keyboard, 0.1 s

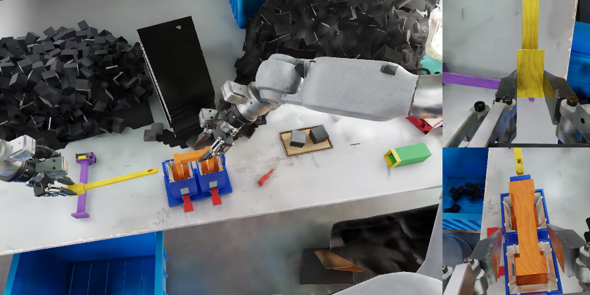R -59 714 391, -61 77 -17, -26 1 97, 48. L -403 774 307, 31 95 8, 25 0 -97, 24. Camera 941, 0 87 49, 100 0 0

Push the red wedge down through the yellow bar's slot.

R> d21 r3 s1 i2 q3 l4 x1 L> d2 w1 x13
